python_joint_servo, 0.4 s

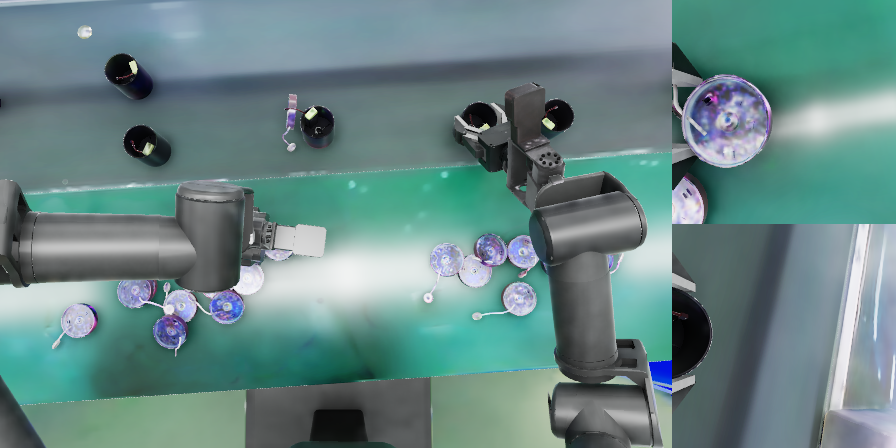R joints -11 -25 6 -109 -20 62 11, 536 -244 65, 70 26 -66, 35 -94 0, 61. L joints 92 140 64 -123 47 67 -20, 322 148 17, 0 0 -100, -99 12 0, 45. Camera 266 4 866, 10 0 -99, 0 -100 0
right.servo_j([-0.190, -0.440, 0.105, -1.903, -0.354, 1.083, 0.194])
right.gripper.move(0.061)
left.servo_j([1.602, 2.448, 1.111, -2.147, 0.818, 1.173, -0.348])
left.gripper.move(0.045)

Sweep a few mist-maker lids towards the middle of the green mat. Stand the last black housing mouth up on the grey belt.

right.servo_j([-0.189, -0.439, 0.117, -1.860, -0.341, 1.038, 0.200])
right.gripper.move(0.020)
left.servo_j([1.602, 2.448, 1.112, -2.147, 0.819, 1.173, -0.348])
left.gripper.move(0.044)
